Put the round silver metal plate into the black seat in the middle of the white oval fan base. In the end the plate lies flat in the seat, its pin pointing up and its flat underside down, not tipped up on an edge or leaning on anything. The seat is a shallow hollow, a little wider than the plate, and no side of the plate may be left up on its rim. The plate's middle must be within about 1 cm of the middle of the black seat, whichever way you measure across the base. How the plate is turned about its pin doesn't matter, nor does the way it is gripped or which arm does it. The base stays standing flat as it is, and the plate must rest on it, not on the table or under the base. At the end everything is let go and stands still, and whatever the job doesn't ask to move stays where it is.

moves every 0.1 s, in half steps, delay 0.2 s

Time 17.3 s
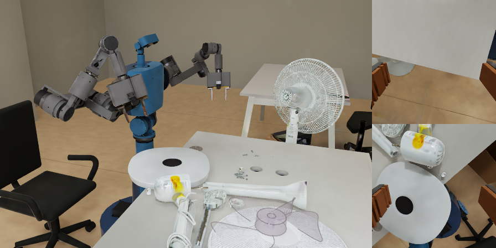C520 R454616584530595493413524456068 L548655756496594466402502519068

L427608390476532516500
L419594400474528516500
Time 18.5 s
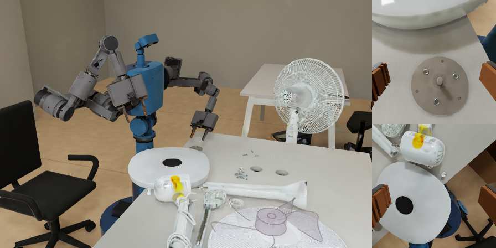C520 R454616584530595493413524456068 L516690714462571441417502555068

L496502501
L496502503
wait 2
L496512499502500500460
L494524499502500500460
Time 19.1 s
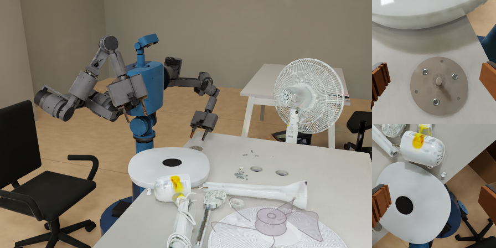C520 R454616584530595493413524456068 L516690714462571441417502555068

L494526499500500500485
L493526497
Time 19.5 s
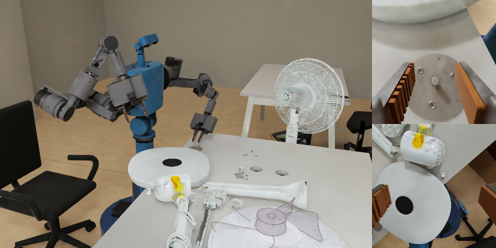C520 R454616584530595493413524456068 L514696713462571441417501555029

L494526499
L496518499
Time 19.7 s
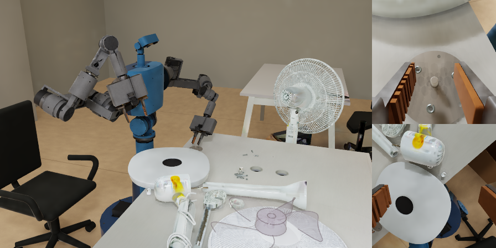C520 R454616584530595493413524456068 L514699713462571441417501555028

L498512498500500500490
L498510500500500502490
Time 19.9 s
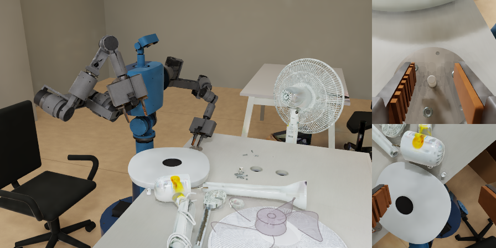C520 R454616584530595493413524456068 L513701713462571441417501555028

L500506500500500500478
L500502500500500500480
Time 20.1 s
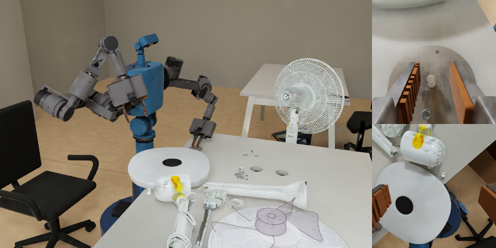C520 R454616584530595493413524456068 L514702713462571441417501555019

L500500500500500500495
L500500500500500500494
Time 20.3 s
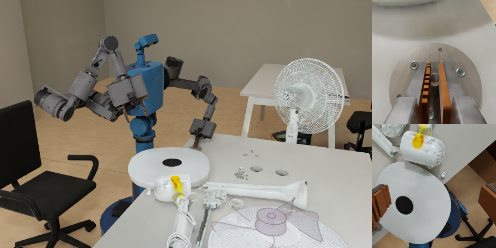C520 R454616584530595493413524456068 L514702713462571441416501555006

L500500500500500500494
L500478500
L500456500
L497448492
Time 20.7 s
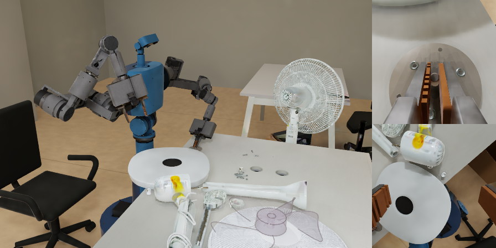C520 R454616584530595493413524456068 L513701713462571441417501555006

L493446483
L493446481
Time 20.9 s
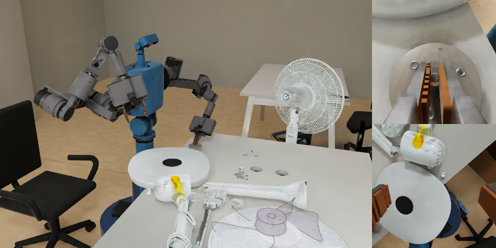C520 R454616584530595493413524456068 L513695712462571441416501555006

L491446481
L488450476
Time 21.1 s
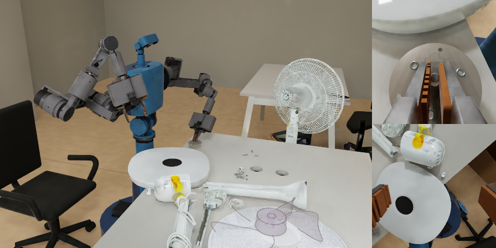C520 R454616584530595493413524456068 L512689710462571441416501555006

L485452468
L484452466
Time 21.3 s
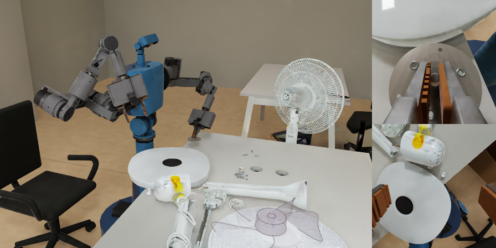C520 R454616584530595493413524456068 L511684708462571441416501555006

L484454466
L491474481
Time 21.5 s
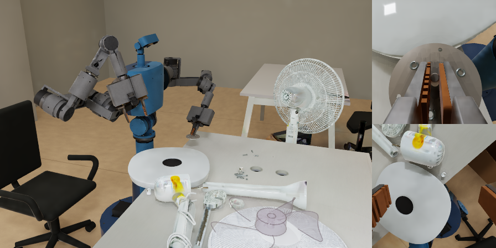C520 R454616584530595493413524456068 L509678704462571441417501555006

L497494496
hold
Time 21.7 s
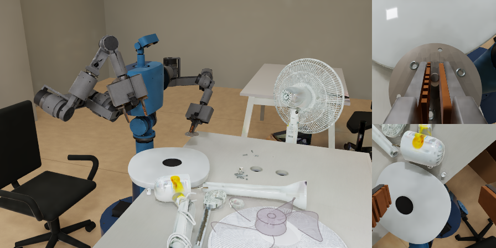C520 R454616584530595493413524456068 L508675702462571441417501555006

hold
L501504494
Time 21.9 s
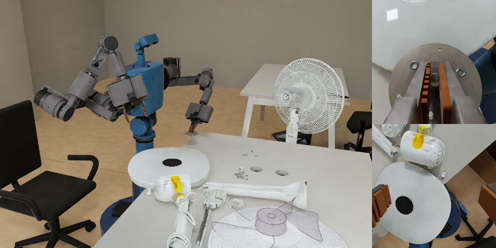C520 R454616584530595493413524456068 L508675702462571441417501555006

L502514477502496500494
L499526458506492497494
L494536438508492497494
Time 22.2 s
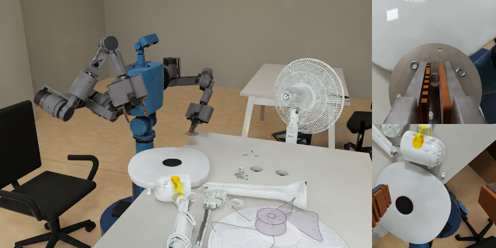C520 R454616584530595493413524456068 L508676699463572441416501554006

L485540419506490497494
L472538405504488497494
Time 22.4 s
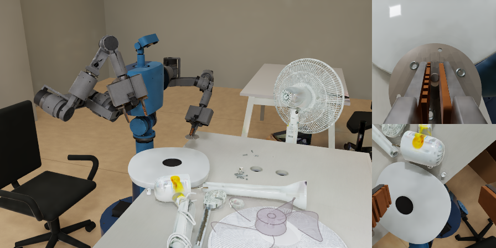C520 R454616584530595493413524456068 L508680693466574442414500551006

L459532397502488498494
L444524396498488498494
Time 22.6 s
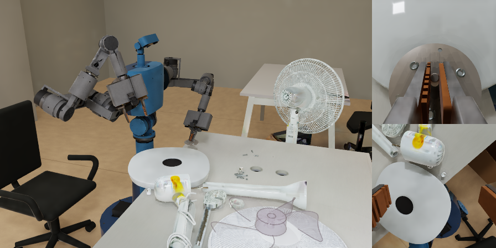C520 R454616584530595493413524456068 L506684683470575441411500546006

L435514399494488499494
L432502410492490501494
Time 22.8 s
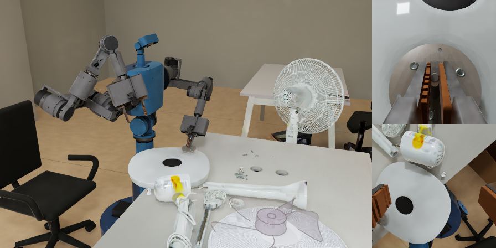C520 R454616584530595493413524456068 L502687674472575440409500542006

L435496424492492501494
L446492444494494501494
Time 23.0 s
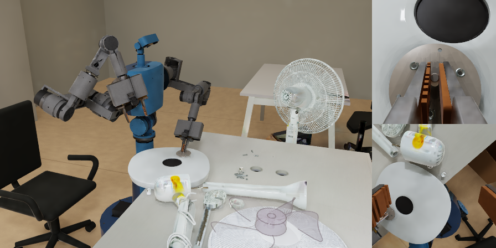C520 R454616584530595493413524456068 L494688661476573436407501536006

L466492467
L486498488
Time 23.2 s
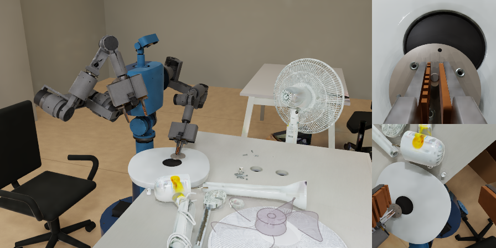C520 R454616584530595493413524456068 L488687655477571434406501534006

L496500499
hold
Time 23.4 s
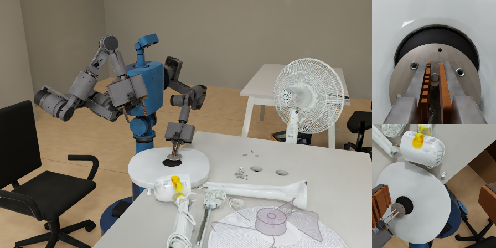C520 R454616584530595493413524456068 L486687653477571434406501534006

hold
hold
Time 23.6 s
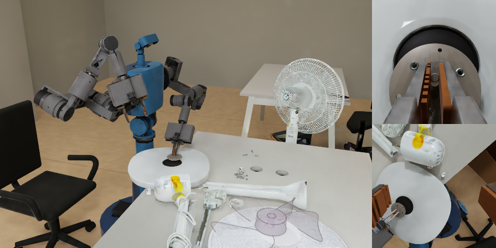C520 R454616584530595493413524456068 L486687653477571434406501534006

L496504488
L491506479
L488506476
L488508476
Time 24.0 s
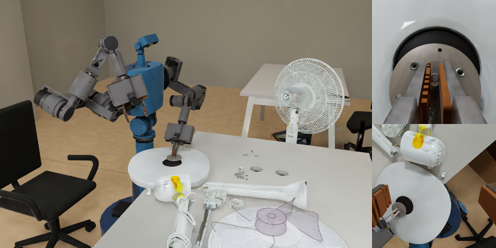C520 R454616584530595493413524456068 L485687651477571434406501533006

L489506484
L494510491
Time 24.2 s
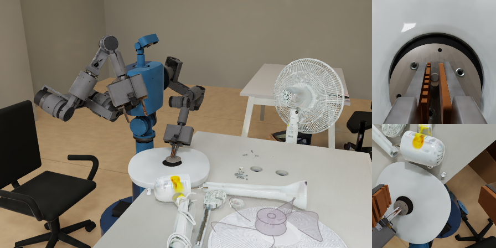C520 R454616584530595493413524456068 L485688649477571434406501533006

L497516492
L497512496
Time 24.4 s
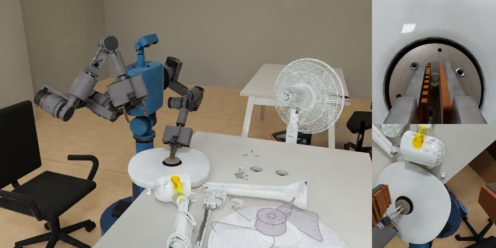C520 R454616584530595493413524456068 L484689648477571434406501534006

L498508500
L500504500
